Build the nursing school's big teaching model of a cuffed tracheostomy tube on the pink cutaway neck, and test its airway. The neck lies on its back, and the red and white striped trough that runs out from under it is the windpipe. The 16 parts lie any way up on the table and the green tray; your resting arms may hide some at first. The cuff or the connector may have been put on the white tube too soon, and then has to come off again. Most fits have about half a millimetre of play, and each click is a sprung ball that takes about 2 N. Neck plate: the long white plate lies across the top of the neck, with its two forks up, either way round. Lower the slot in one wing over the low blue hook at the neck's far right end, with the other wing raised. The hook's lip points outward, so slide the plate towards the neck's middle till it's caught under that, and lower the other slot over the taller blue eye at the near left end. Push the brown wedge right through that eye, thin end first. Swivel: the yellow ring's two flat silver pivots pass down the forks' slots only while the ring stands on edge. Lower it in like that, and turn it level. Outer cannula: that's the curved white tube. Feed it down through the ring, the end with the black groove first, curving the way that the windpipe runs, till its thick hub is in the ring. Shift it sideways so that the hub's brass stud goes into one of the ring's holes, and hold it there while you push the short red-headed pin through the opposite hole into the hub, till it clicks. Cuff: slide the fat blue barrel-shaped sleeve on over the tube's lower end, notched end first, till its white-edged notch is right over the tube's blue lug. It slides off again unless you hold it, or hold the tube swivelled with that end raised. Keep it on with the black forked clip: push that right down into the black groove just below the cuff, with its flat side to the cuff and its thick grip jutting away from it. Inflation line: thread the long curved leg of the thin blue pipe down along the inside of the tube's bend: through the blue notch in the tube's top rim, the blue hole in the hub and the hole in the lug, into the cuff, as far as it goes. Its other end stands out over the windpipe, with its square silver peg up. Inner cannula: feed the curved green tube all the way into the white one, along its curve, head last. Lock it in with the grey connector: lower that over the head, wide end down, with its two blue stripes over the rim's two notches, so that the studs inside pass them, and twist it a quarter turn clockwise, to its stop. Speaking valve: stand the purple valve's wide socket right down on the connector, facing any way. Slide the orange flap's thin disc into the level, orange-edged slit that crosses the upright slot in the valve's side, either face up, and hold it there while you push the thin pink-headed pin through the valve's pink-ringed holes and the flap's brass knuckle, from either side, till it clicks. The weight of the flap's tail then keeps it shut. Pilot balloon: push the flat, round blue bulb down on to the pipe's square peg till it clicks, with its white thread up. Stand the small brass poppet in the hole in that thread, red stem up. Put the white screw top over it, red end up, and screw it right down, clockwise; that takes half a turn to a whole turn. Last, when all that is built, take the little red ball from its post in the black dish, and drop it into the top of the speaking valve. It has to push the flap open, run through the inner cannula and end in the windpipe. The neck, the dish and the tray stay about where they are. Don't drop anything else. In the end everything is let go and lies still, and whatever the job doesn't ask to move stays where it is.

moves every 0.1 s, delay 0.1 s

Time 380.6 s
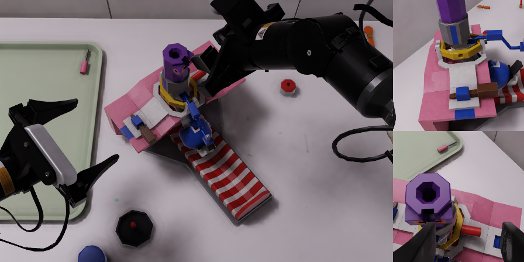C565 R505658356447572545563497578046 L457670327572530563562514423098

R558542542495514490491
R556550542493516492487
R556552541493518494491
R560545541494521497487
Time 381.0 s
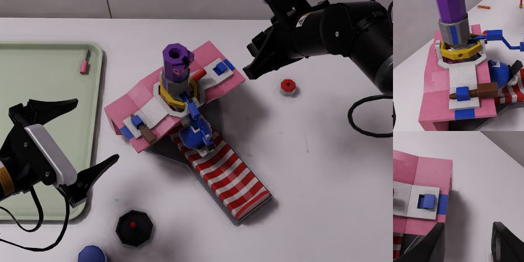C565 R525672367464581547575495566031 L457670327572530563562514423098

R564539541496523498491
R568536539497525500500
R569536538498525500500
R568539535499524500500
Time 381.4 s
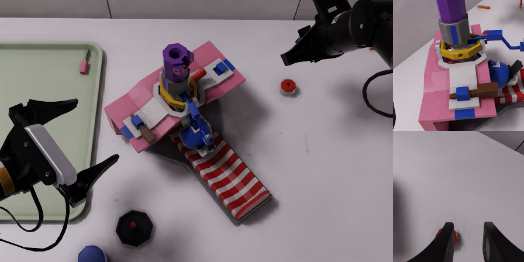C565 R547686378479586547589497545021 L457670327572530563562514423098

R568541533500523500500
R565539530501521501500
R563535528502520501500
R551525523503516501500
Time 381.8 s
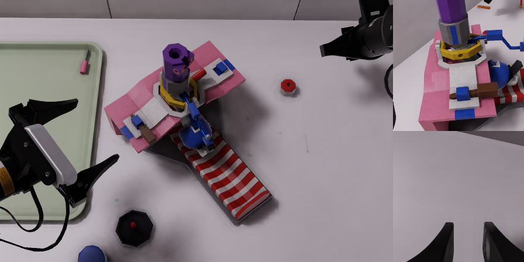C565 R569701386492588548598499520021 L457670327572530563562514423098

R542517519504513500500
R523508514504507500500
R509502511504503500500
R501499508503500500500
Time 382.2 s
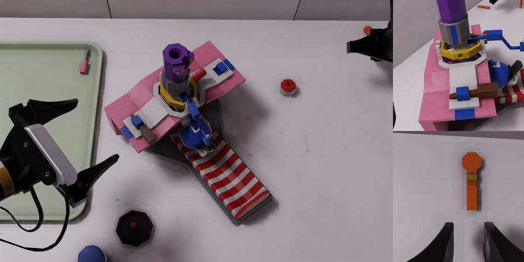C565 R582707389498587549600499505021 L457670327572530563562514423098

R500498508
R500498508
R500498507
R500499505
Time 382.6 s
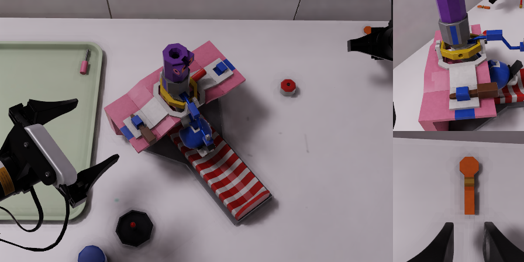C565 R582707390498587550600499505021 L457670327572530563562514423098

R499500503
R499500502
hold
hold
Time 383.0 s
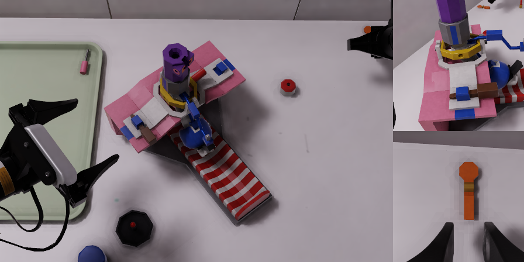C565 R582707391498586551600499506021 L457670327572530563562514423098

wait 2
R498505504
R498509506
R497512507501500500500
R496508505
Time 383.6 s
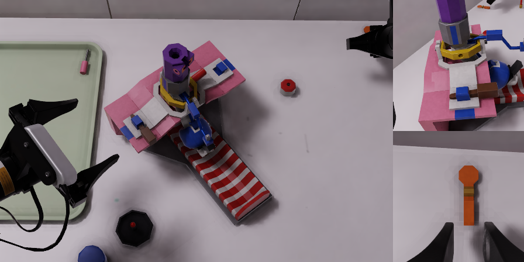C565 R582708392498586551600499505021 L457670327572530563562514423098

R497507505
R497505505
R497506505
R497506504
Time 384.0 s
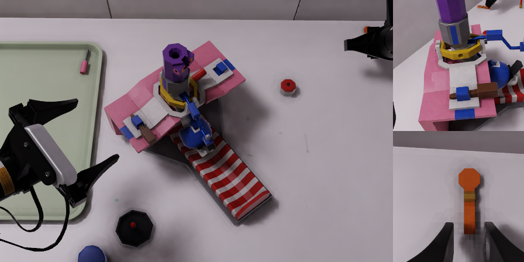C565 R582712394498586552600499505021 L457670327572530563562514423098

R497506504
R497506504
R497504503
R497502501
